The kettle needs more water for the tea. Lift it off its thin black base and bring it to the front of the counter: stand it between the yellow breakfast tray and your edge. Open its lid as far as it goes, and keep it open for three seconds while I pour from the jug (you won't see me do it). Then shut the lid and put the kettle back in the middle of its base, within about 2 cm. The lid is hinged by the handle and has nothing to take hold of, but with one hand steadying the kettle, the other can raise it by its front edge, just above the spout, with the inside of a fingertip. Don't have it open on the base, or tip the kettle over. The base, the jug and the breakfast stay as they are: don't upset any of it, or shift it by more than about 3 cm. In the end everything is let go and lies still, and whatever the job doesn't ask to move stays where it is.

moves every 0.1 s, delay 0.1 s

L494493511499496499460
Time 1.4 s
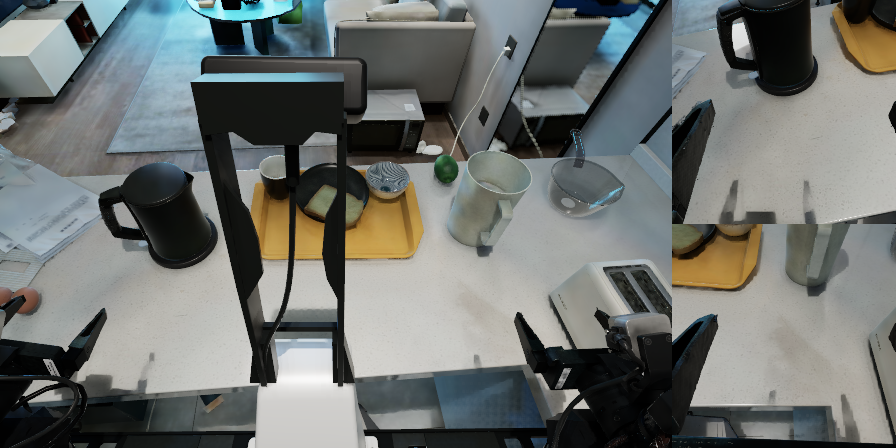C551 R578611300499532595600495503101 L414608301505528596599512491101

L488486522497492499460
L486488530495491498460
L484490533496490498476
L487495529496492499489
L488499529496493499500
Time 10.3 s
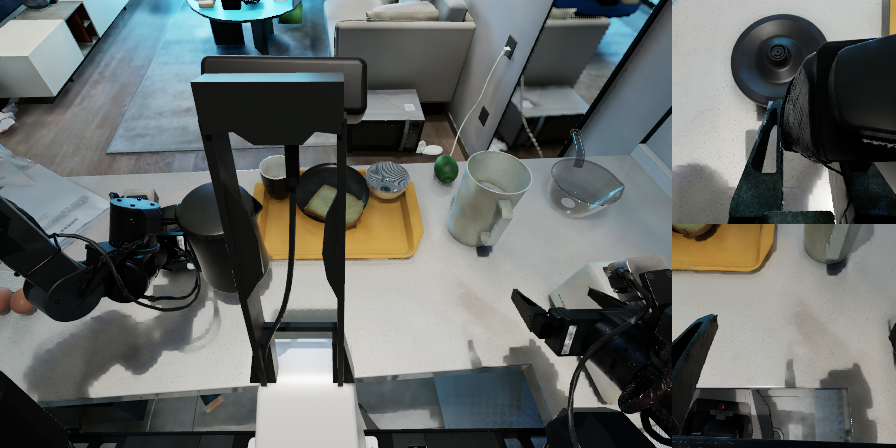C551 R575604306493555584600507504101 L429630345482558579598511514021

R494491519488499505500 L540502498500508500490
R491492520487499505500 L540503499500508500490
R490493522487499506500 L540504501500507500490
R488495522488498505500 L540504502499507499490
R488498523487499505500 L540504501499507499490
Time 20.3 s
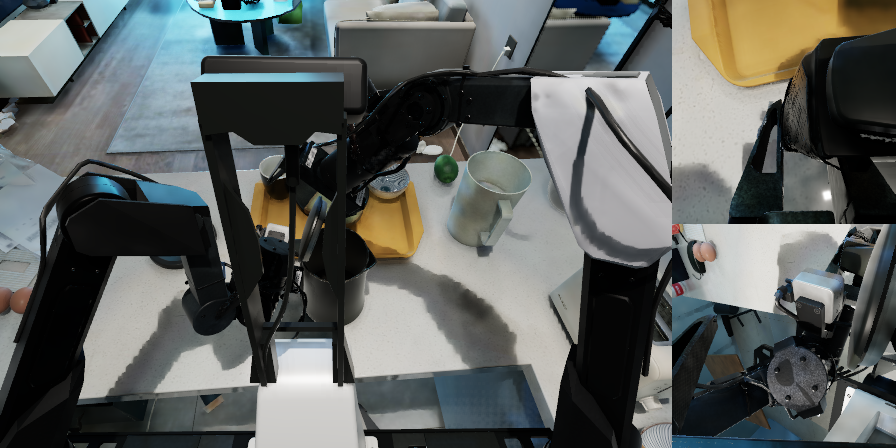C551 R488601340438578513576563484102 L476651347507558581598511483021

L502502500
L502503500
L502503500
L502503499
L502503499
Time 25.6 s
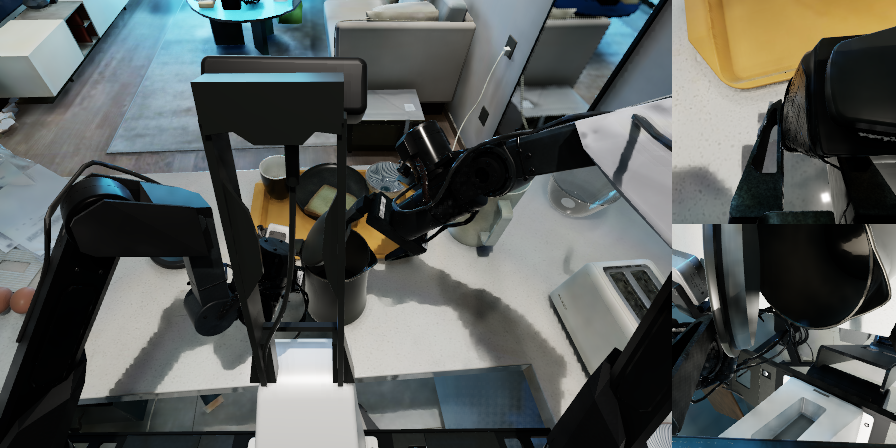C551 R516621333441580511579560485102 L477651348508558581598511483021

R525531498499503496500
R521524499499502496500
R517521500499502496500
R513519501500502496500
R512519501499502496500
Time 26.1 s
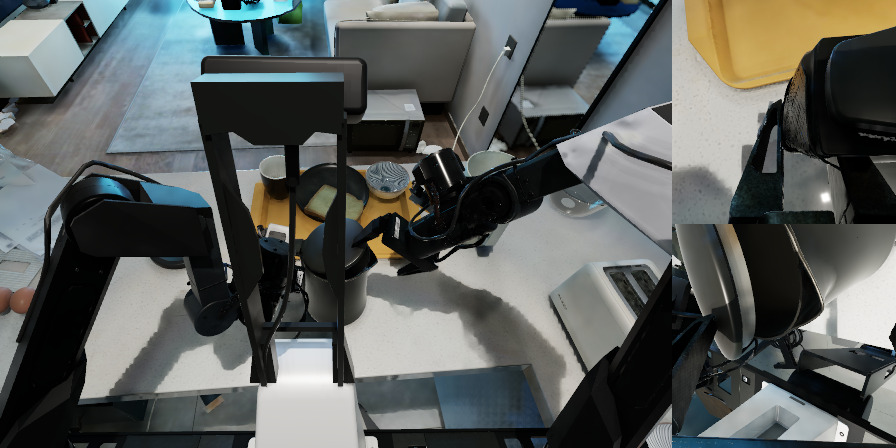C551 R521630332441580512579560485102 L477651348508558581598510483021

R512517500499502496500
R512514501499502496500
R511513501500502497500
R510513502500502497500
R511514501499502496500
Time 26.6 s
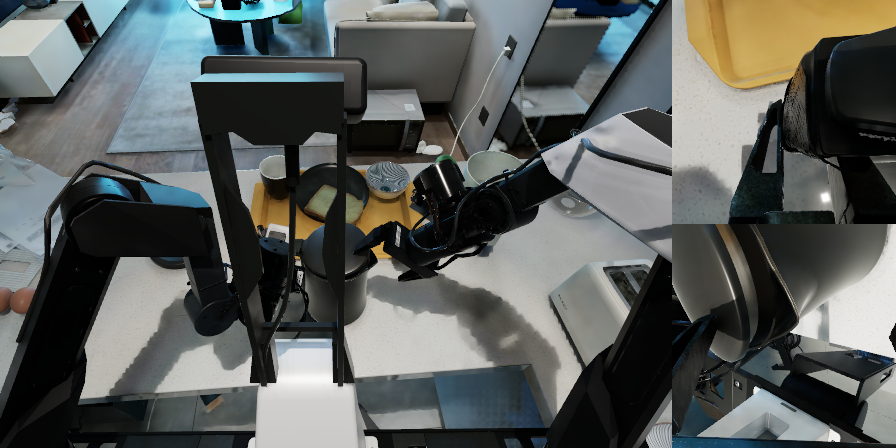C551 R522635332441580512579560485102 L477651348508558581598510483021

R510512501499502496500
R509509501500502497500
R509507501500502497500
R509506501499502497500
R509505501499502496500
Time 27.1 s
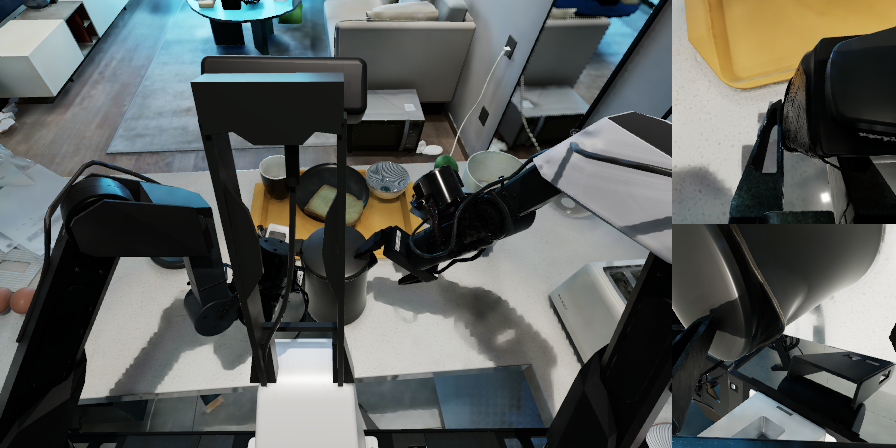C551 R522636332441580512579560485102 L477651348508558581598510483021

R509505502500502496500
R509505502500502497500
R507503502
R505503500
R502502500
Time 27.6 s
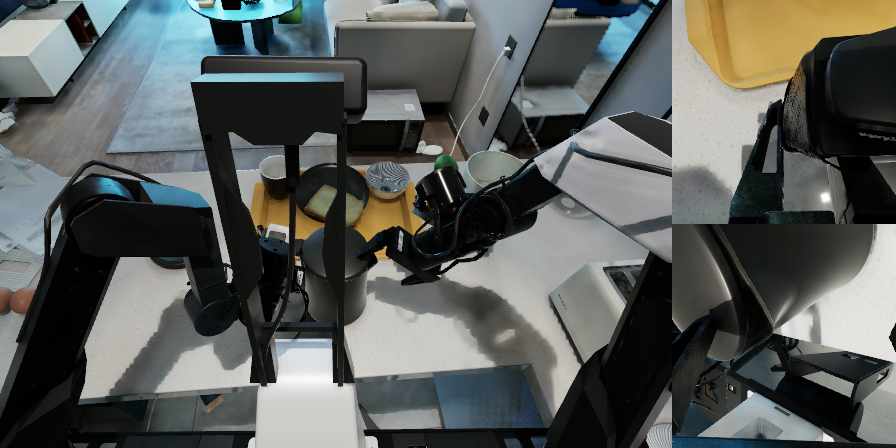C551 R524637332443581512579558484102 L477651348508558581598510483021

hold
hold
hold
R510489504
R518477508
R514479509
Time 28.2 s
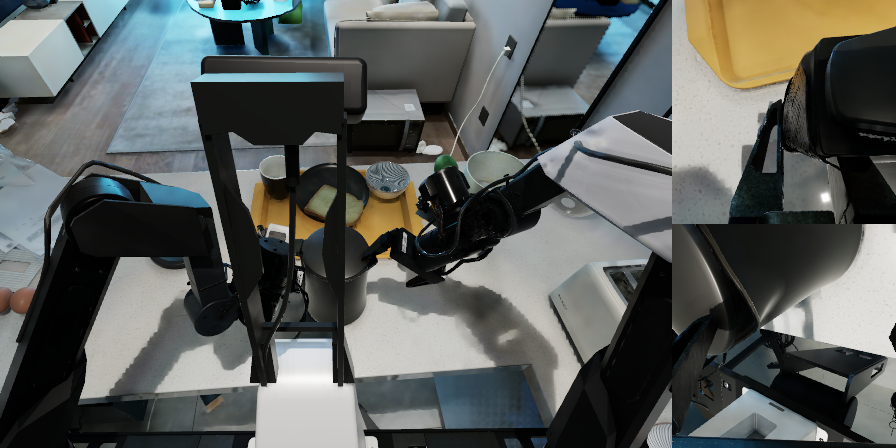C551 R528636331445583509581555483102 L477651348508558581598510483021

R521475513 L500486500
R533472512 L500473500
R538472515 L499464502
R534475515 L502456507504498496490
R530481511 L504452511506496493490
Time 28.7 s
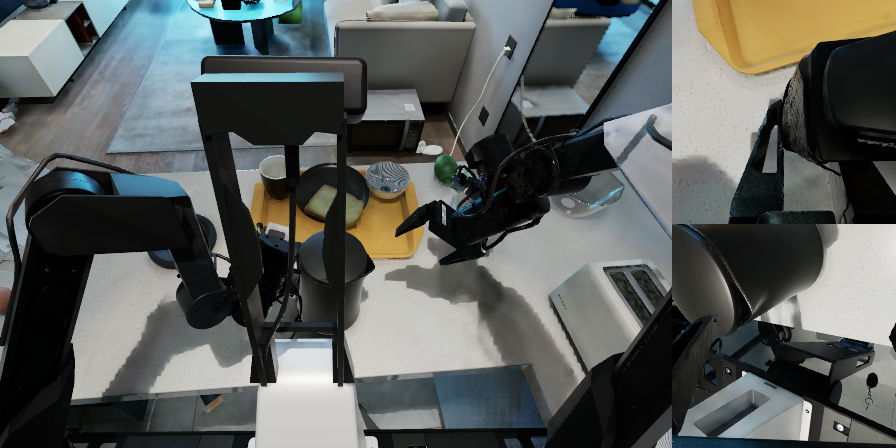C551 R542624337444582511581557484102 L474648344505565576596518478021

R525484510 L494451513508494490490
R521486509 L482453514508493490490
R516489507 L478460512507492492490
R508495504 L473470511506492494490
R502498502 L470475509506492494490
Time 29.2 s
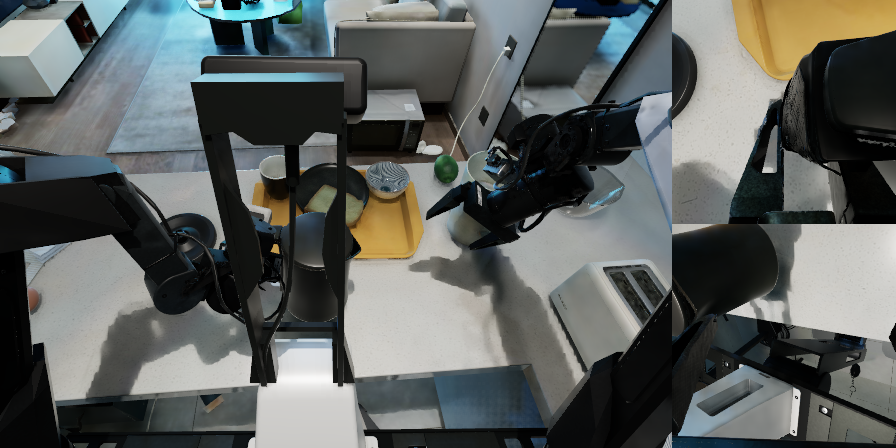C551 R552618340445582512581557483102 L465638345503563577597516484021

L469476510507492494490
L467475511508492493490
L467475511508492492490
L468475511508492494490
L467476512508492495490
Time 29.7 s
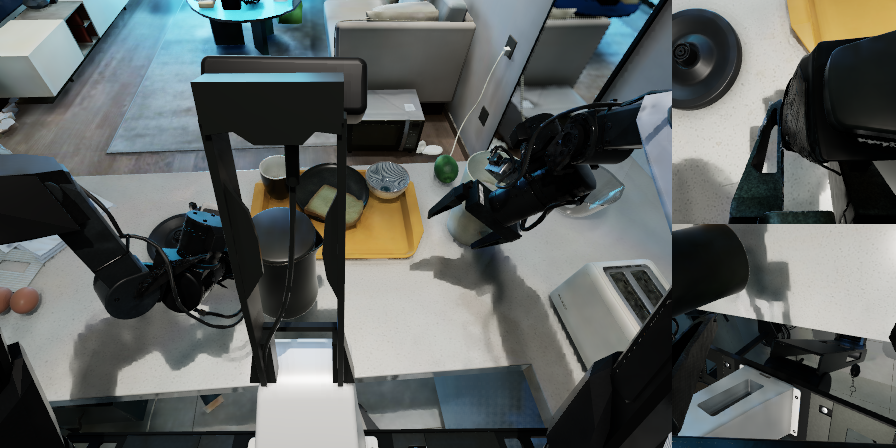C551 R552618340444582512580557483102 L448636344497563577598516491021

L467476512507492494490
L467476512508491494490
L466476514509491495490
L465478515508491496490
L466478515509491496490
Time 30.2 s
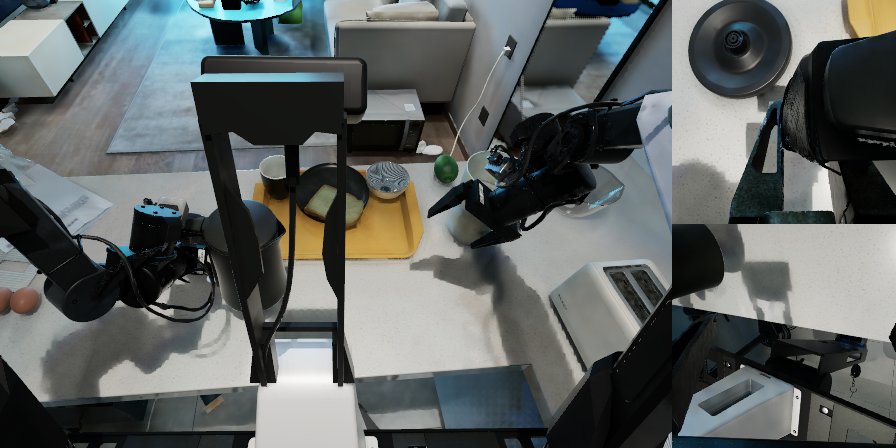C551 R551618340444582512580557483102 L432635344491564576599515499021

L465478518509491496490
L464479520509491496490
L465479521509490498490
L465479523510490499490
L464480527510490498490
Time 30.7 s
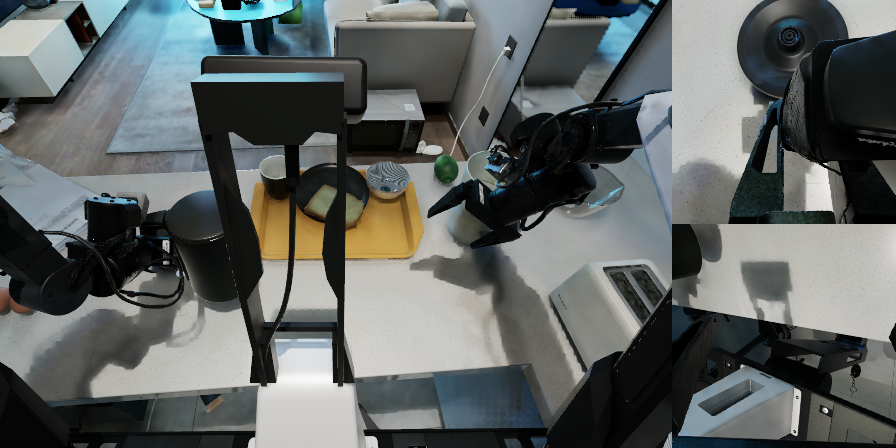C551 R551618340444582512580557483102 L415635347483565574598514511021

L467479528510491498490
L466480530510490500490
L465481531510489500490
L468483531509490500490
L470482531510491500490
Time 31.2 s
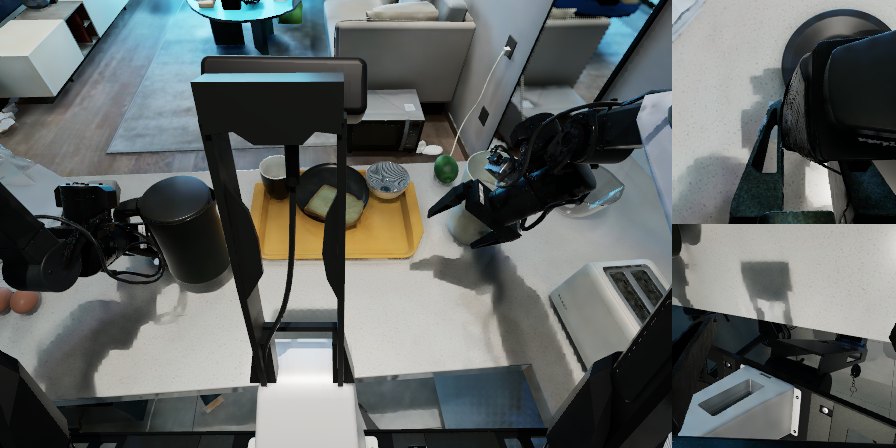C551 R551618340444582512580557483102 L400637355473565571596513524021

L473481531510492500490
L476480529510492500490
L480479526510494501490
L486478523510496501490
L488478521510496501490
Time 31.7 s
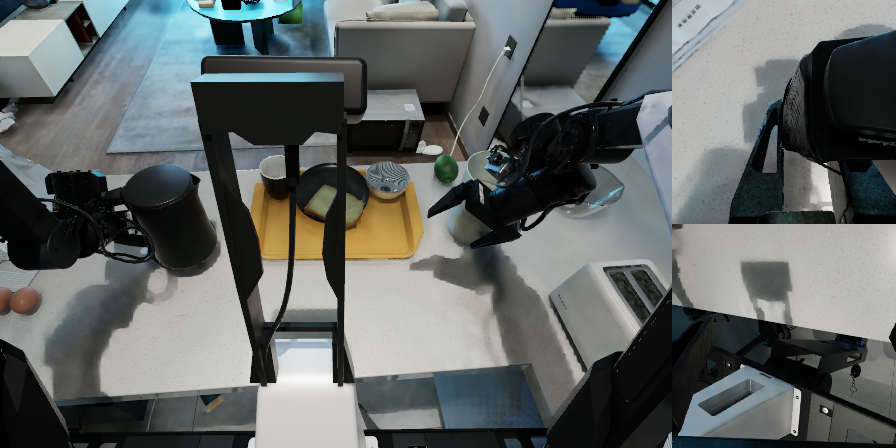C551 R551618340444582512580557483102 L391639361467565569594513533021

L489477520510496501490
L489477520510496501490
L489476520510497501490
L489476520510497501490
L489476519510497501490
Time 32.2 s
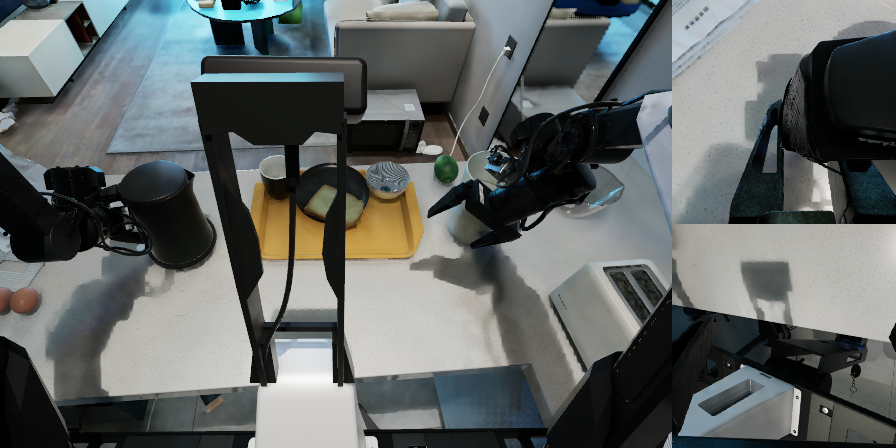C551 R551618340444582512580557483102 L388640363465565567592513536021

L490476519510497502490
L492475517510497502490
L494475516510498501490
L495474515510498501490
L496474515511498501490
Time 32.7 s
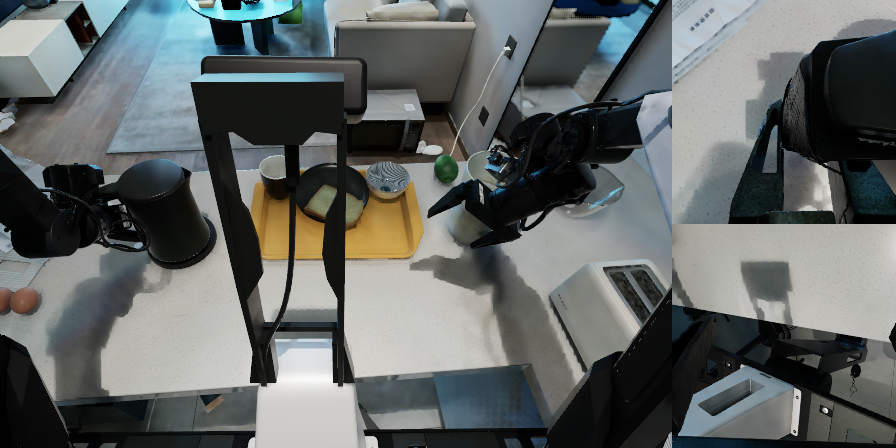C551 R551618340444582512580557483102 L386640364464565566592513537021

L496474516511499502490
L496474515511499502490
L497478512508499501490
L498486507505499501490
L498493503
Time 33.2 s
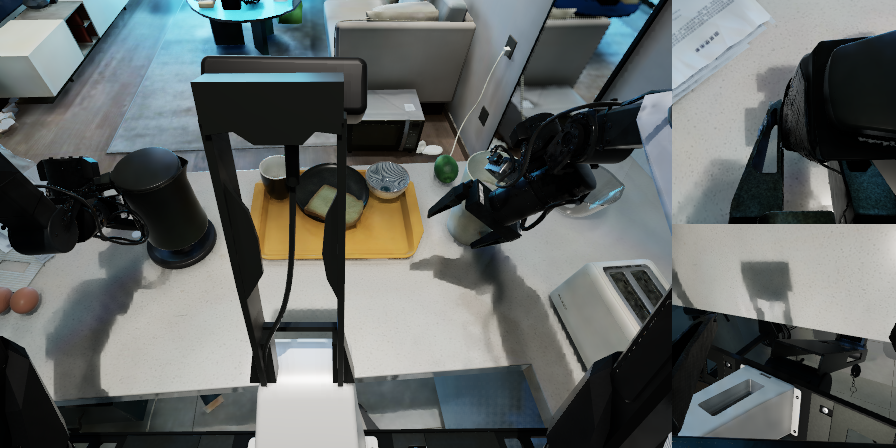C551 R551618340444582512580557483102 L385634368462559571591511539021

hold
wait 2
L499509500
L497518500500501501490
L498518498
L498520495
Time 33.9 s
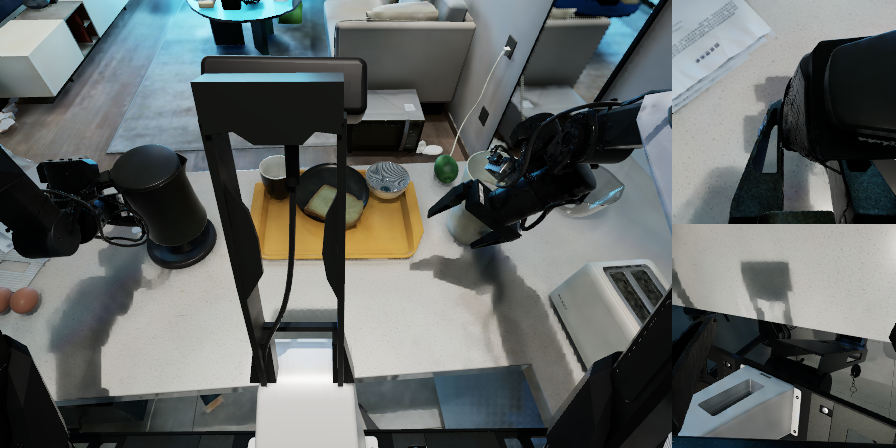C551 R551618340444582512580557483102 L384637369462557572591511539021

L499517497
L499514500
L499511499
L500510498
L500509498
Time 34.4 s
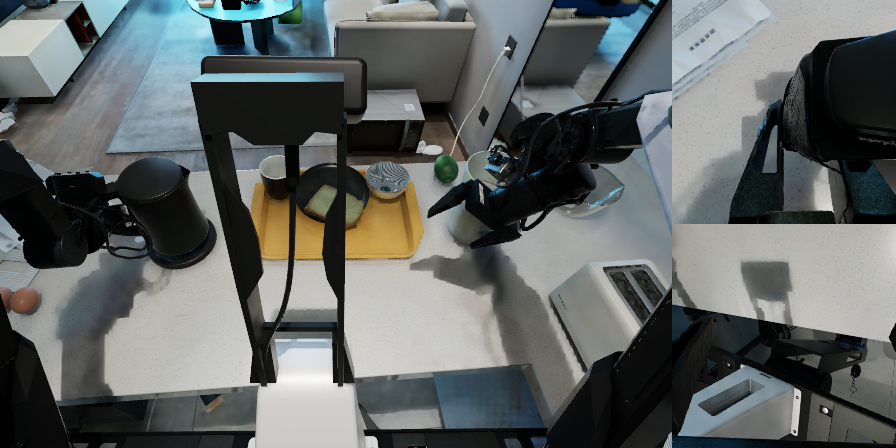C551 R551618340444582512580557483102 L384643368462558572591512539021

L500510498
L500510498
L500511497
L501508497
L501505498
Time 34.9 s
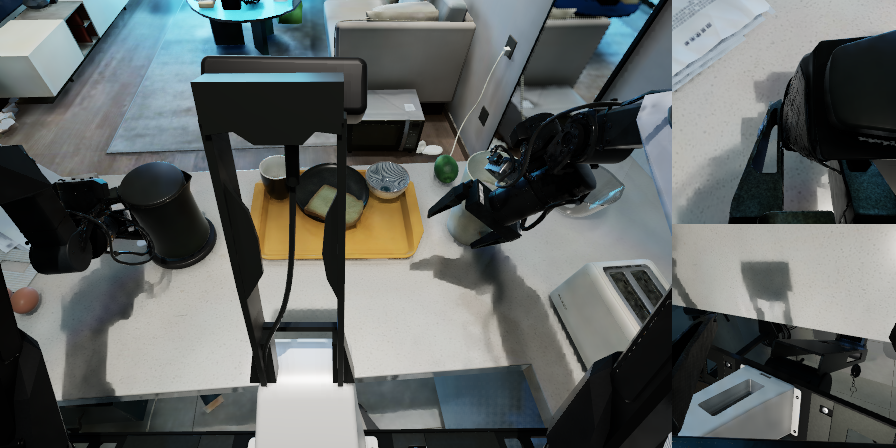C551 R551618340444582512580557483102 L384645368462557572591511539021

L501504498
L501504498
L501504498
L500504498
L500504497
L501504497
L501504498
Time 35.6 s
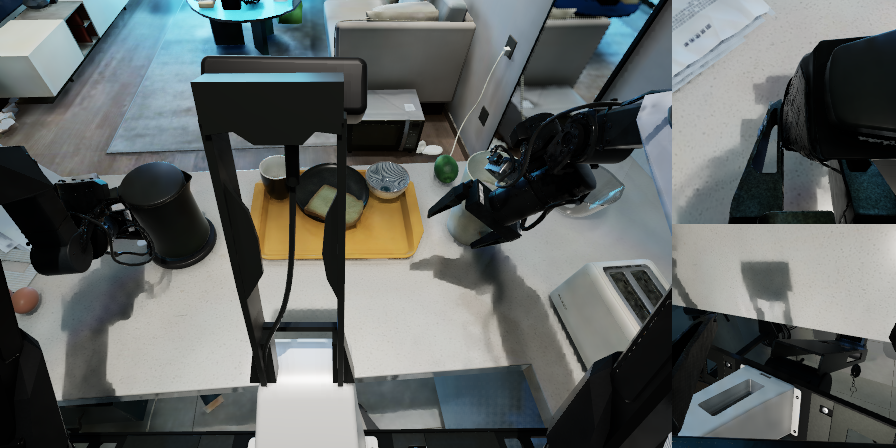C551 R551618340444582512580557483102 L384645368462557573591511539021

L500503498
L500503498
L500503498498501500524
L500503498498501500524
L499506496497500501518
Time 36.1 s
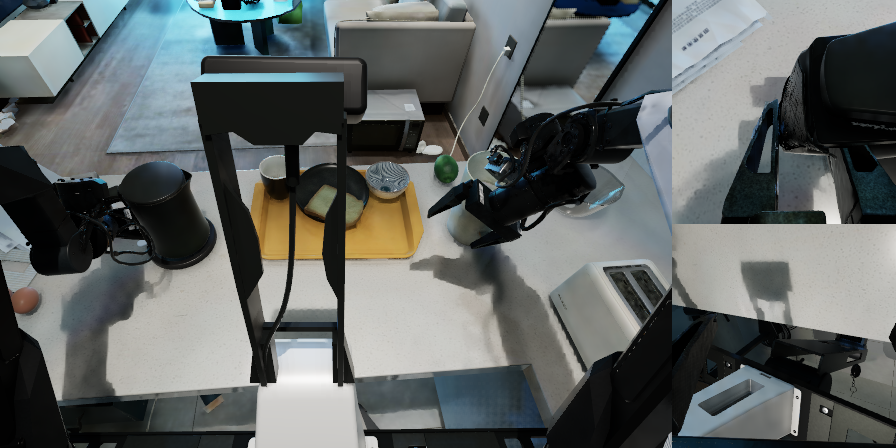C551 R551618340444582512580557483102 L384642370462554575592509539041

L500514492494500501500
L500512493495500500500
L500508495497500500500
L500504497
L503494491
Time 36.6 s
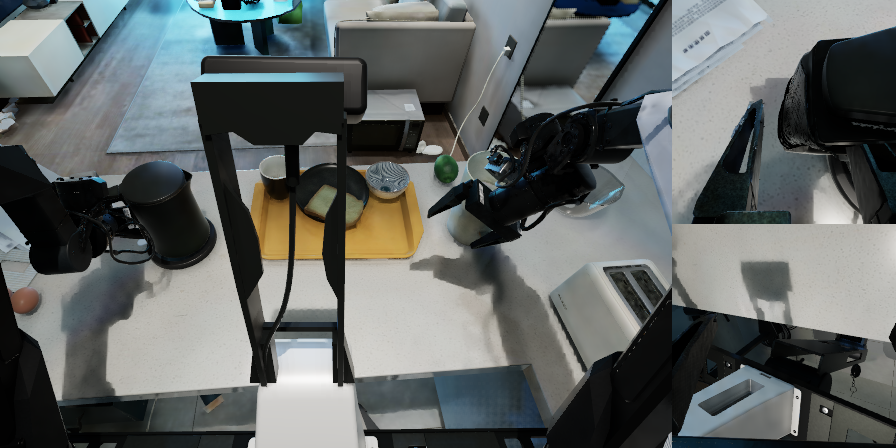C551 R551618340444582512580557483102 L384645369462556574592510539043

L506483486
L508468479
L510461475
L512457473
L512456472
